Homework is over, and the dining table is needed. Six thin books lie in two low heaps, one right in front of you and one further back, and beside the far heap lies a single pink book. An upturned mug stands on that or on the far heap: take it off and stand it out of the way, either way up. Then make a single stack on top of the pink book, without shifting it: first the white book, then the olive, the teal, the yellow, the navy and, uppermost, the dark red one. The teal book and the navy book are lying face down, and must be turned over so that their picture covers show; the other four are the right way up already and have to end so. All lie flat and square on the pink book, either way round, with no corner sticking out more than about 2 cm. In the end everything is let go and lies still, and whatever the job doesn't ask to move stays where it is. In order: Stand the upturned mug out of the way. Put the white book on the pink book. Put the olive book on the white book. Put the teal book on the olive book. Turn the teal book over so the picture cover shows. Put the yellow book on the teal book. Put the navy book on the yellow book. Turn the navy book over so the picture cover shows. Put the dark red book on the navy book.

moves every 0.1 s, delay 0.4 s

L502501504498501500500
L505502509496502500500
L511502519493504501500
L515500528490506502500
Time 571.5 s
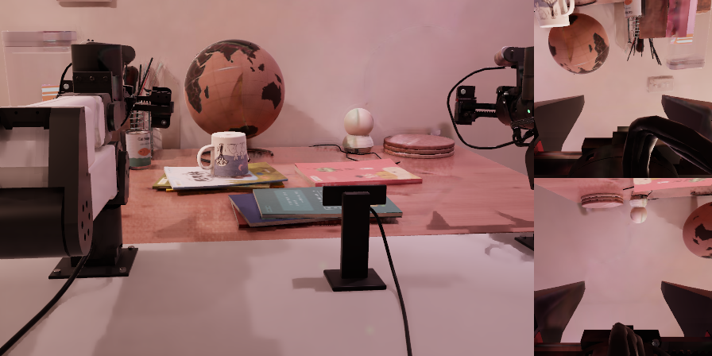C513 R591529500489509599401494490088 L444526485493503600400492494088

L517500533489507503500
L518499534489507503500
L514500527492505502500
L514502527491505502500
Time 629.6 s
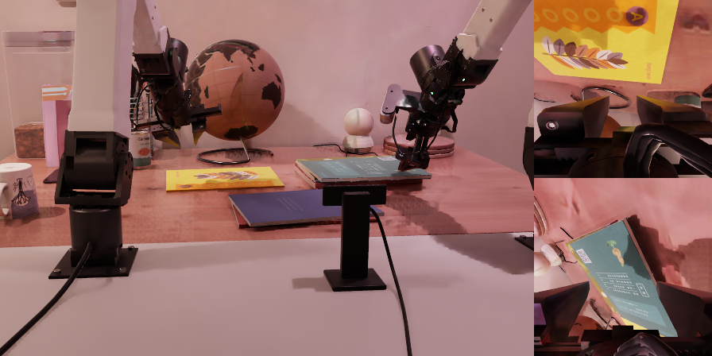C513 R566558531483570570473565429080 L456555544511572569402517498030

R485498507509493494500 L496489505504502499500
R487496509508495497500 L499490505504502499500
R487497510507496498500 L500489505504502500500
R486498508506496498500 L499489505504501500500
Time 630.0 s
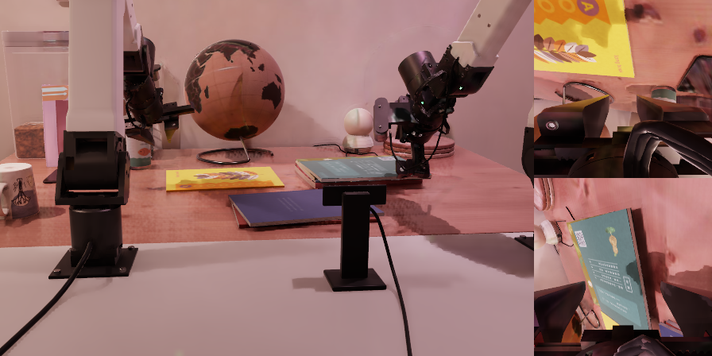C513 R561561528486566574497574433088 L446554545511572569402517498030

R488495509506497499500 L500490505504501499500
R489493509506497500500 L500490505504501499500
R490491508506498501500 L500490505504501500500
R490491508506498501500 L500492504
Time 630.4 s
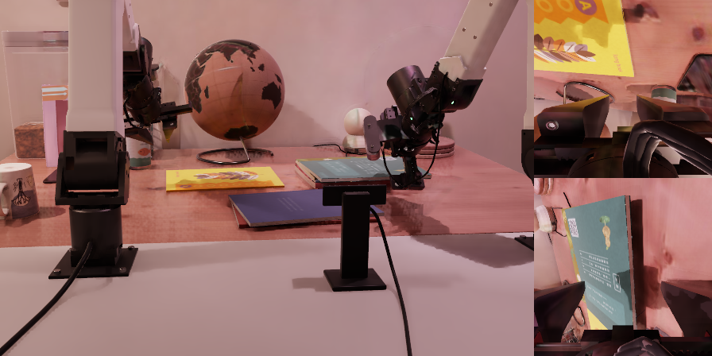C513 R558566528487565575506576435088 L446554545512572569402517499030

R490493508505497501500 L500495503
R490495507504497501500 L500498501
R491496504503497501500
R493496502502498501500
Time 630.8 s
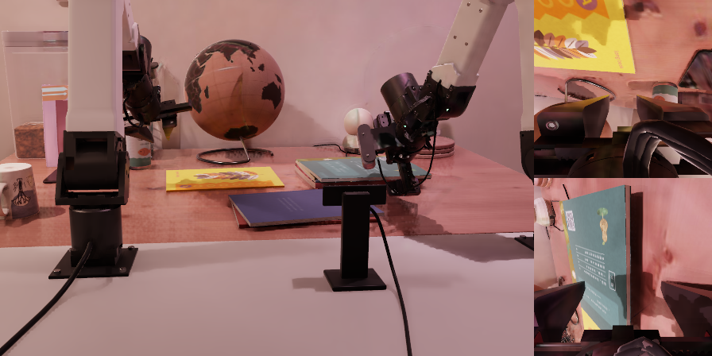C513 R556567530487563576510577438088 L446552546513570570402518501030

R494496501
R495497500
R495497500
R495496500
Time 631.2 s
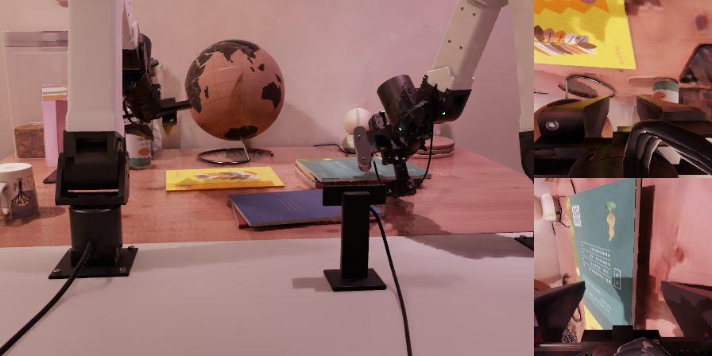C513 R555567531486561578512580441088 L446552546513569571402518501030

R495496500
R495497500
R496497500
R497497500
R498497501
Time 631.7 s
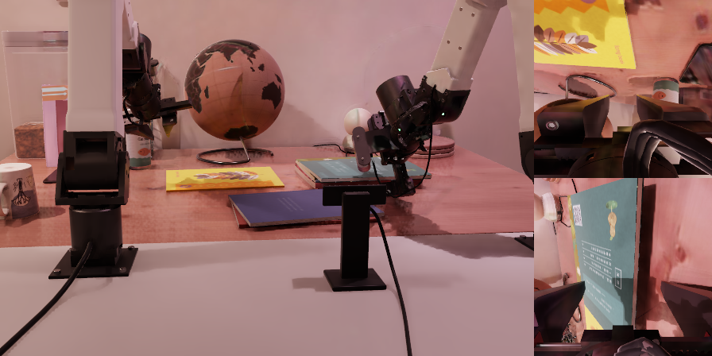C513 R554567531486561578512580441088 L446551546513569571402518501030

R500497502
R500498502
R500498502
R501498502
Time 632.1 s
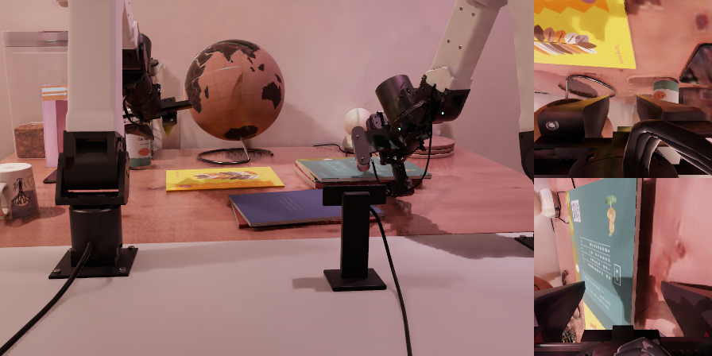C513 R553567531484561578512579440088 L446551546513569571402518501030

R501498502
R501498502
R501498501
hold
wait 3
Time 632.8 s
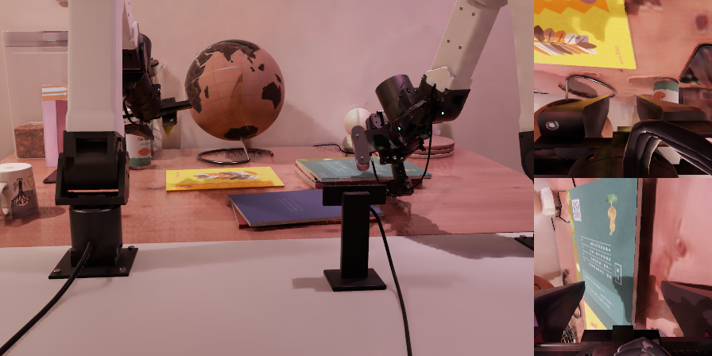C513 R553566531485560578512580441088 L446552546513569571402518501030

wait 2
R499500506
R497500512
R496501514
R496503513
R496504512499497499500
R496503513
R498497503502498500484
R499490493505499501484
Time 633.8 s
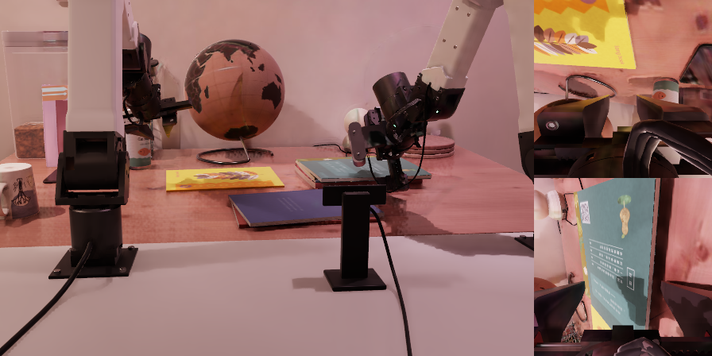C513 R552565537485559579510581442088 L446552546513569571402518501030

R500488490507499501475
R499487495509499502483
R499488498510499502475
R499488499510499502482
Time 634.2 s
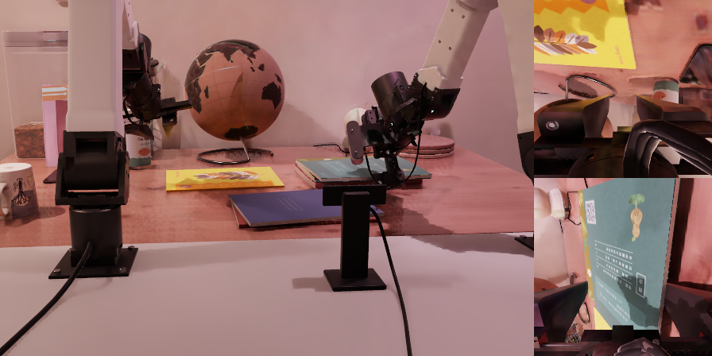C513 R552565538484558580511582443073 L446552546513569571402518501030

R499487500511500502474
R498487500511500502482
R498488501510500502469
R498489502510500501477
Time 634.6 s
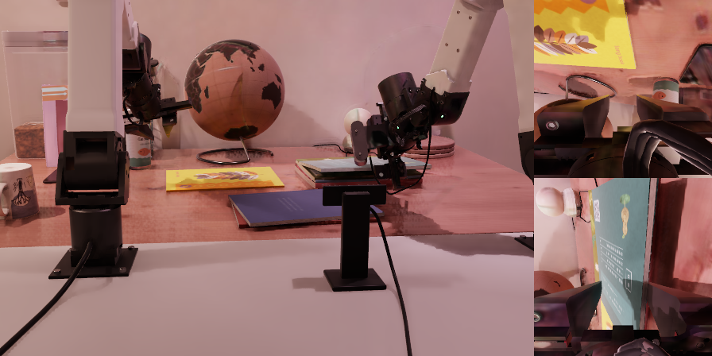C513 R552561536482549585509587451041 L446552546513569571402518501030

R499492502507500501491
R500499500502499500494
R500478500499502506495
R499455501499504513495
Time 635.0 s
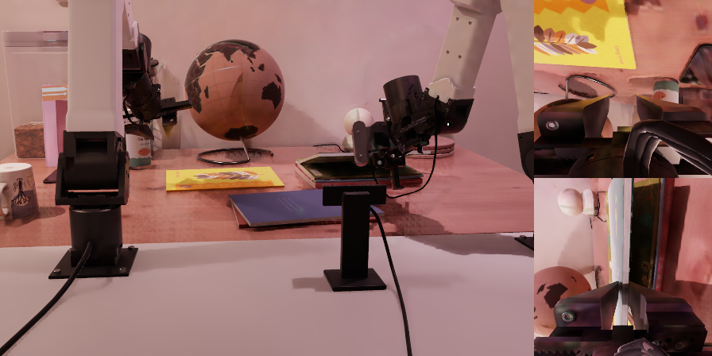C513 R552557537481538591506593463007 L446552546513569571402518501030

R498440503499506518495
R496435505500507520495
R497437504499507520495
R498439503498507520495
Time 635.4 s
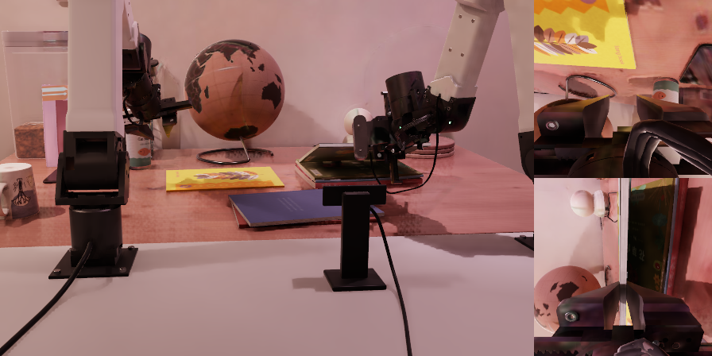C513 R552550537481536591500593463006 L446552546513569571402518501030

R499461502495511534495
R500484501492516548495
R500498500489518557495
R499496501489519560495
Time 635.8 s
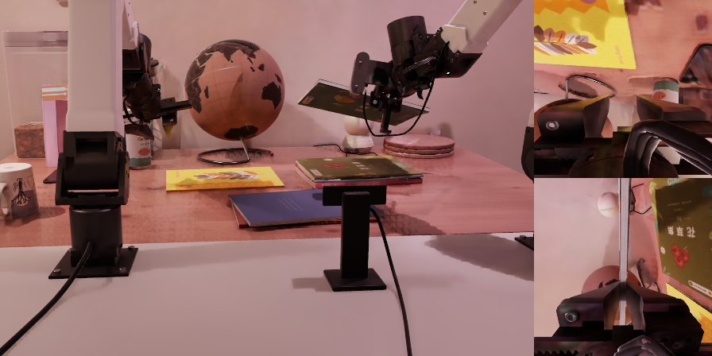C513 R551525539480533592474589463006 L446552546513569571402518501030

R499493502490520561495
R499492502490520561495
R499491502491520561495
R499491502491520561495
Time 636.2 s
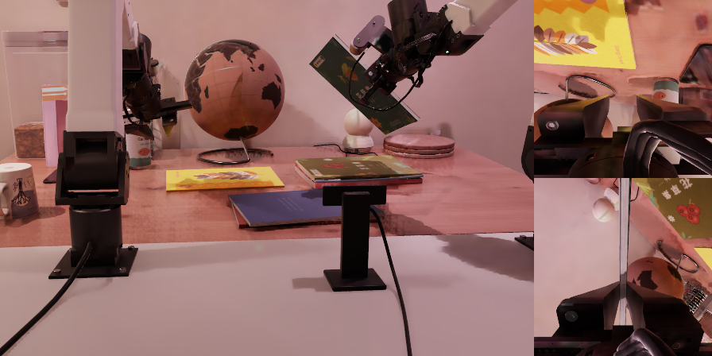C513 R551523539480533592421550465006 L446552546513569571402518501030

R499490502491520561495
R500490503491520561495
R500491503491520561495
R500491502491519560495
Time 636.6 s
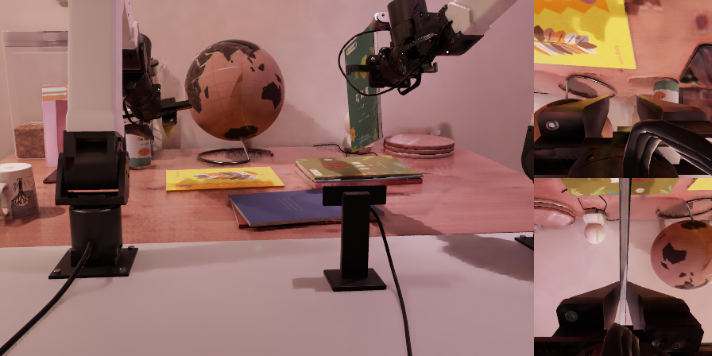C513 R551523539481534592403478487006 L446552546513569571402518501030

R498505505494514544495
R497520509496509527495
R497526509498506516495
R498525510499505514495
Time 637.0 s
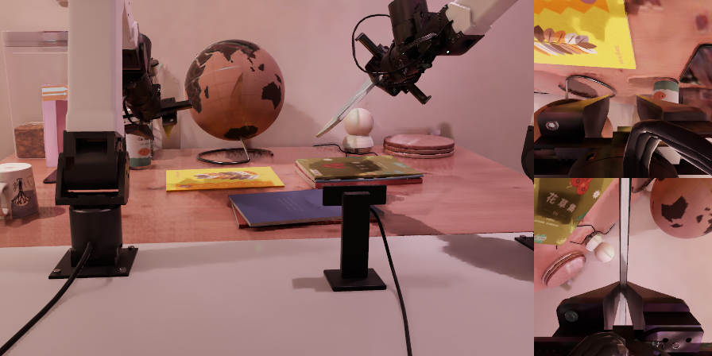C513 R552523539481534592444419518006 L446552546513569571402518501030

R497521511501505514495
R497520510501505512495
R498508507502503508495
R498504507502502507495
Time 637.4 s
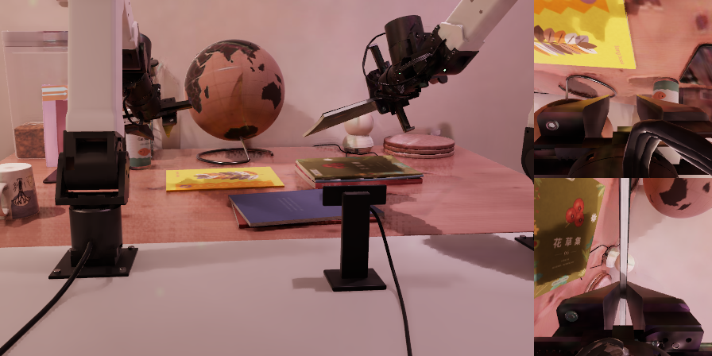C513 R552535541481536591469410530006 L446552546513569571402518501030

R498505507502502507495
R498509506501502506495
R499506506502502505495
R499502505502502504495
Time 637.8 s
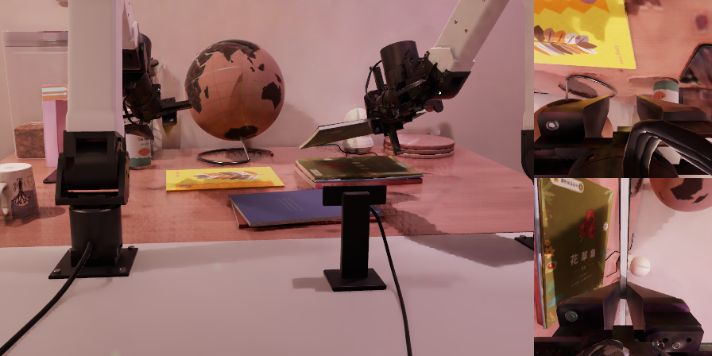C513 R551543543481537591481408533006 L446551546513569571402518501030

R499501505502501504495
R499501504502501503495
R499501504502501503495
R499501504502501503495
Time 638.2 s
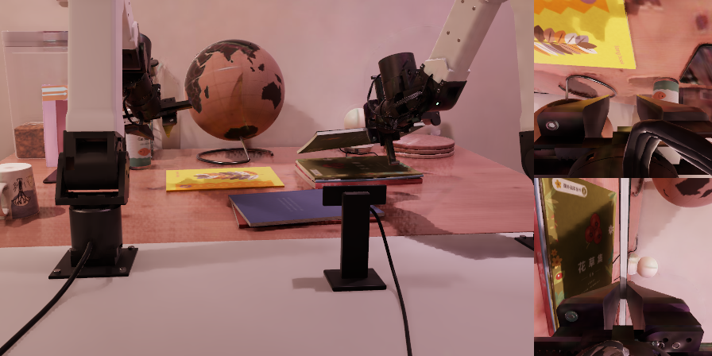C513 R551548544481538591487407536006 L446551546513569571402518501030

R499499504502501503495
R499496504503501502495
R499494503503501501495
R500493503503500500495
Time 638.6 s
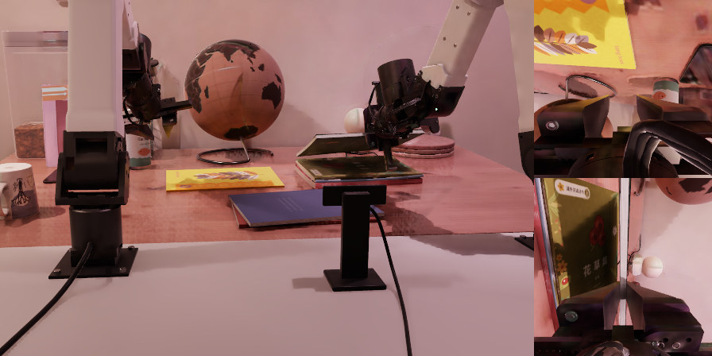C513 R551551545481538591491408537006 L446551546513569571402518501030

R500493503503500500495
R500494503
R499494502
R500496501
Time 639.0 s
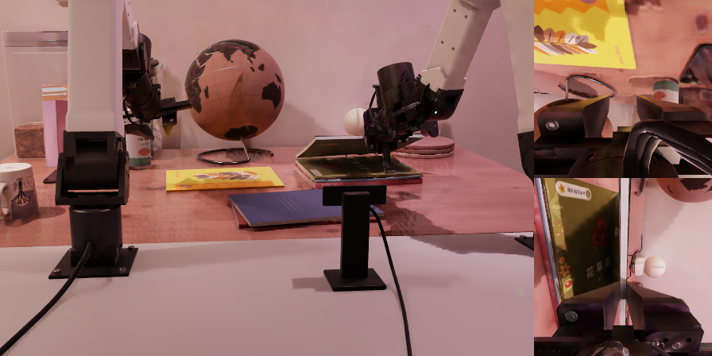C513 R551552545481538591493408537006 L446551546513569571402518501030

hold
hold
hold
hold
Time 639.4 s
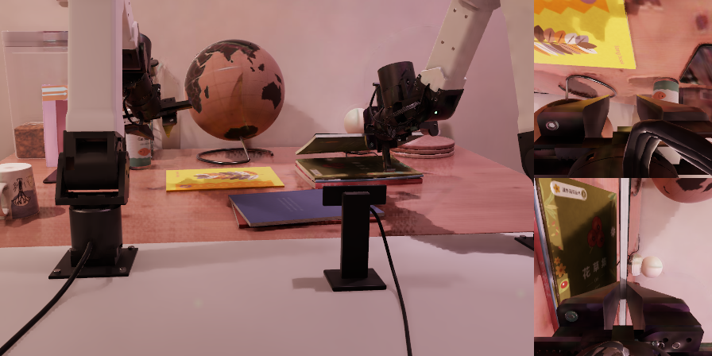C513 R551551545481536591493407536006 L446551546513569571402518501030

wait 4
R500504500
R501508500
R502515499500502500495
R504521497
R504517497
R501509498499501501495
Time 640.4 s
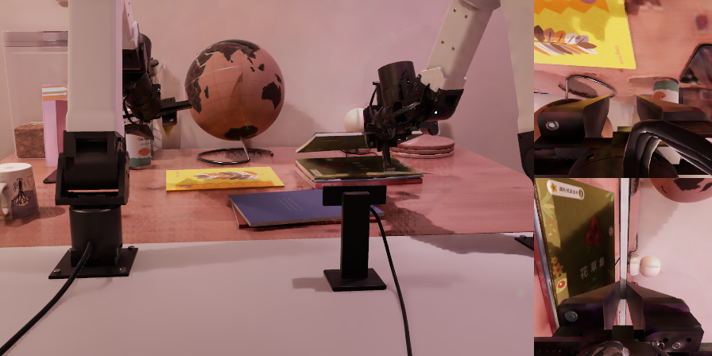C513 R551550546481535592493406534006 L446551546513569571402518501030

R501506498497501500514
R502506498496501500500
R502509498493500499512
R501513497490500498500
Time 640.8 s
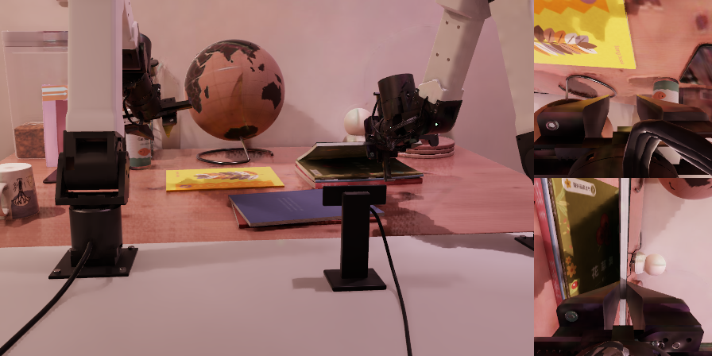C513 R551555546482534592494406534006 L446551546513569571402518501030

R501515497488500497513
R501517496487500497512
R501518497486499497519
R501518498486499498513
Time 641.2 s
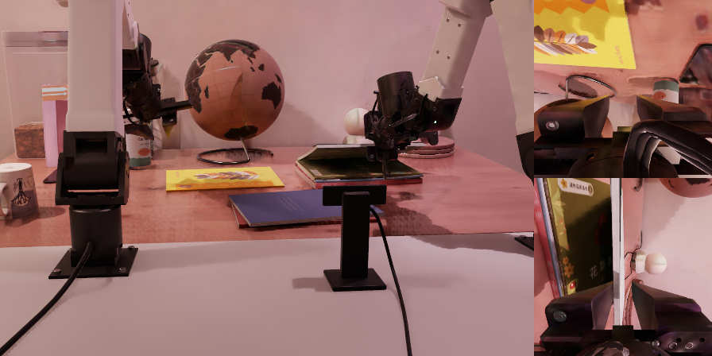C513 R552555546483537591494407537021 L446551546513569571402518501030

R501518499486500498518
R501518499487500498512
R502516490489500498510
R504516482491499498500
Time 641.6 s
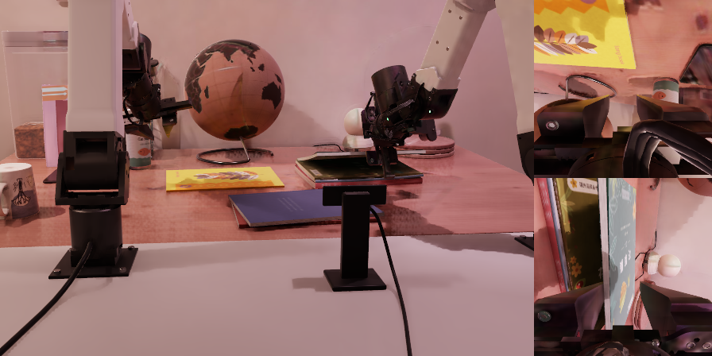C513 R551557547484549586492413548045 L446551546513569571402518501030

R505512474493499498500
R505508471495499498500
R505497472497496493500
R506489475498493488500
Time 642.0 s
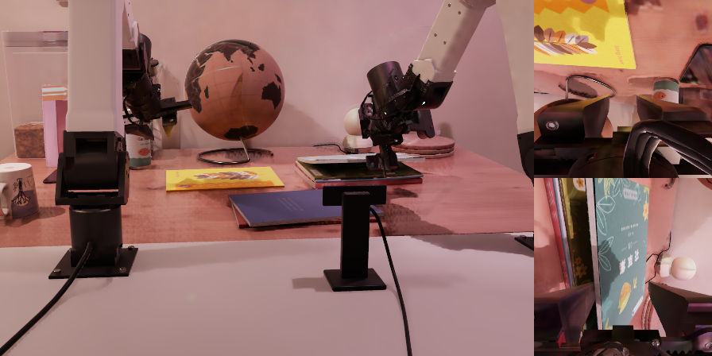C513 R552560546485556581491417555060 L446551546513569571402518501030

R499490483498488484500
R492498490498486481500 L500501500
R483507498498484480494 L501502500
R478511503499483481494 L501502500
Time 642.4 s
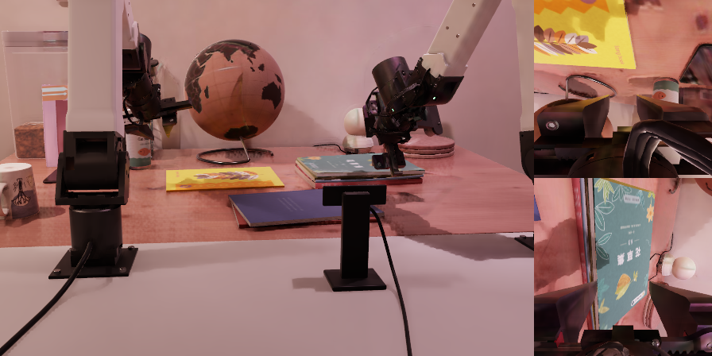C513 R552554538484555582484417553060 L446551546513569571402518501030

R476515506499482481493 L501503501
R475515506498482482500 L501503501
R474514506498482482495 L501504501
R474514505499482482500 L501505500
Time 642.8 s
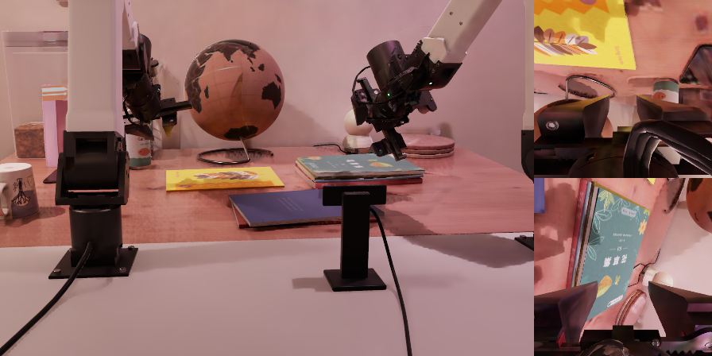C513 R546550539481555581459421545055 L446552546513569571402518501030

R475515505499481482495 L501505500
R475515505498481482500 L501505500
R475515505498482482494 L501505501
R474516504499482482500 L501505501
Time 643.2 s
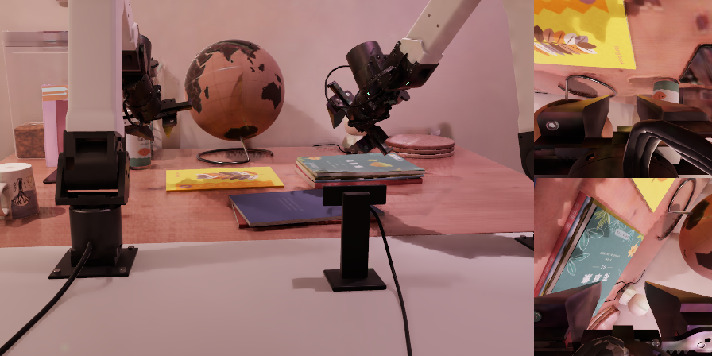C513 R535551544475556579436429530049 L446552546513569571402518501030

R475517504499482482494 L502505501
R475517505498482482500 L501505500
R475516505498482482495 L501505500
R475517504498481482500 L501505500
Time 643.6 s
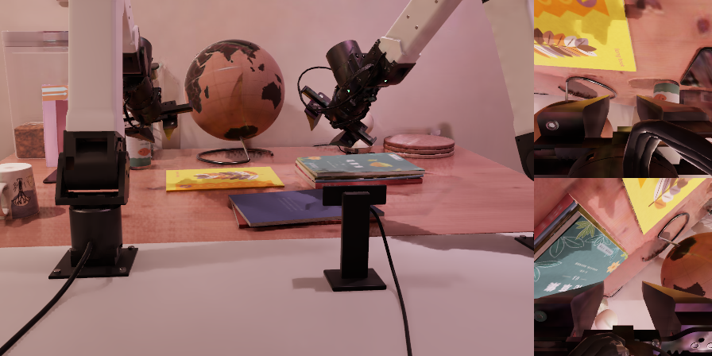C513 R525551549470558575419443512042 L447553546513569571402518501030

R476518503498481481494 L501505501
R476518503498481481500 L501505501
R478522503498483483500 L500509500
R480527502498484484500 L500513500
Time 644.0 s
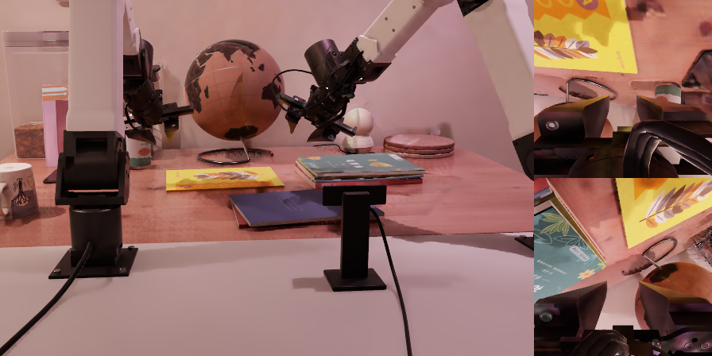C513 R514552554465561571409459491035 L447554546513569571402518501030

R491537498497490488500 L500523500
R499542494496494493500 L500527501
R502534494495497497500 L500521501
R503530495496499498500 L500516502
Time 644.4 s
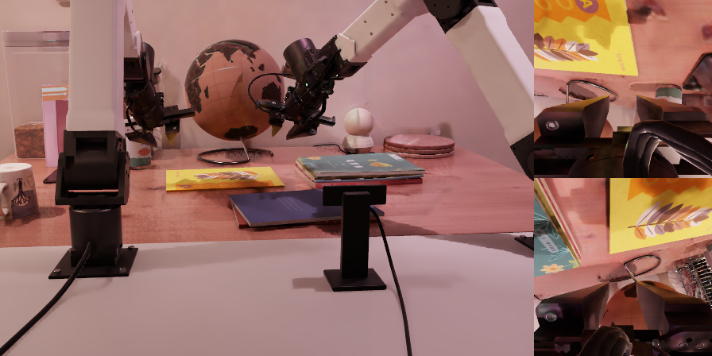C513 R504554558463565566407477471031 L448557546513569571402518501030

R503527495496499499500 L500515502
R503529494496499498500 L500516501
R504527494496499498500 L500513501
R503524494496500498500 L500510501
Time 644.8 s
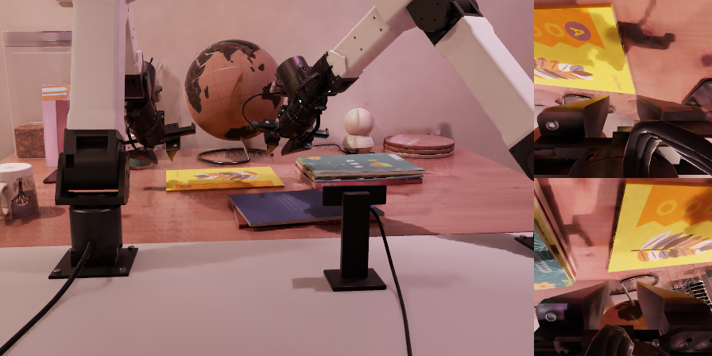C513 R503563558464567565407482467031 L448565546513569571402518501030

R503520494495500499500 L500508500
R503520494495500498500 L500508500
R503521494495499498500 L499509500
R504523493495499498500 L499511499
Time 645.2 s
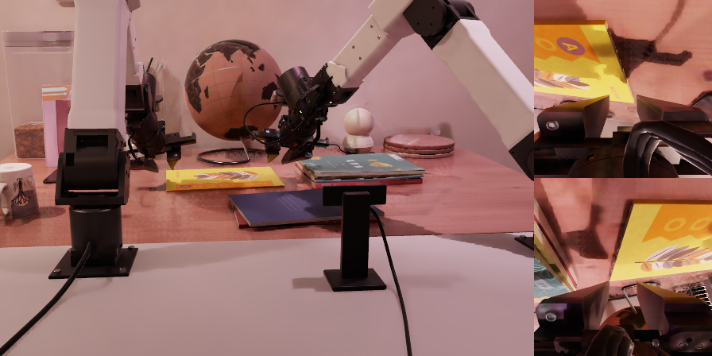C513 R503568558464567565407482467031 L448569547513569571402518501030

R504521494496499499500 L500509500
R503518494496500499500 L500506500
R503516493495500498500 L499503500
R502515493495499498500 L500503500
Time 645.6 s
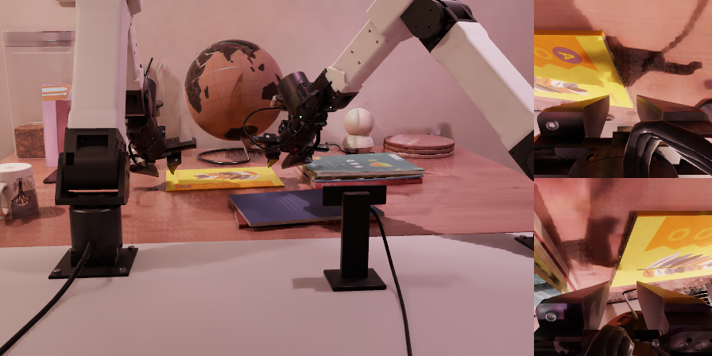C513 R504570558464567565407482467031 L448572546513569571402518501030

R502515493495499498500 L500503500
R502515493495499498500 L500503499
R502511494496500499500
R502509495497500499500
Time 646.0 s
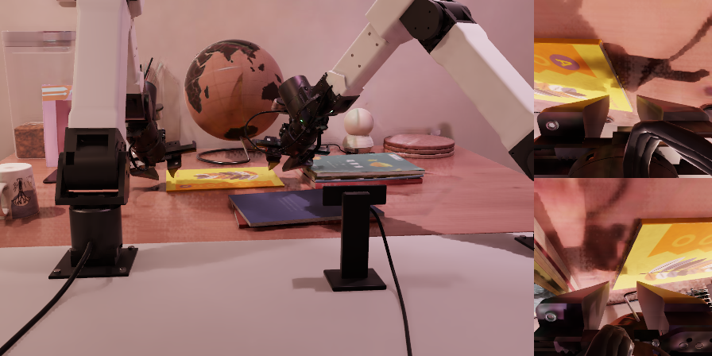C513 R504571558464567565407482467031 L448573547513569571402518501030

R502509495497500499500
R502508495
R502508496
R501507497
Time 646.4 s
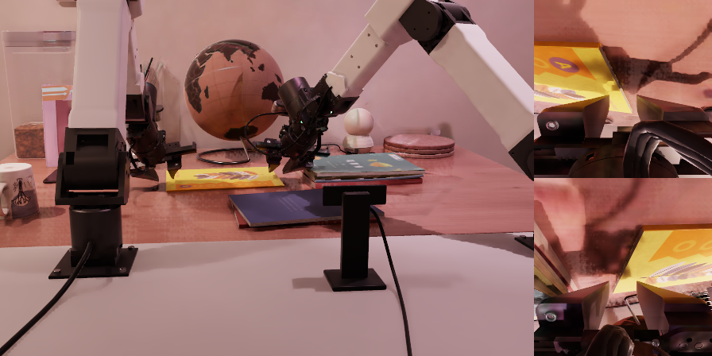C513 R504572558464568564407482467031 L448573546513569571402518501030

R501506497
R501506497 L500503500
R501506497 L500506500
R501505497 L499505500
R501506497 L500504499
R501506497 L500504497
R501505497 L500504497
R501506497 L500504497
R501506497 L500505497
